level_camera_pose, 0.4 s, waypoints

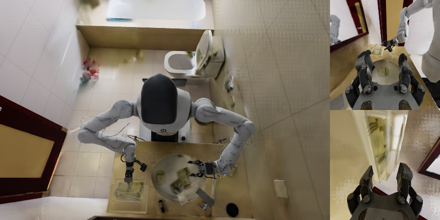R -263 1306 -12, -3 48 -88, -2 -88 -47, 69. L 165 1135 55, -99 -14 -6, -6 3 100, 71. Camera 1372, 0 92 39, 100 0 0
R434827247497548412498412453069 L541784264401486494494503600071

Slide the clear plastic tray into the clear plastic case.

R434829239497543410499410457070 L541784264401486494494503600072
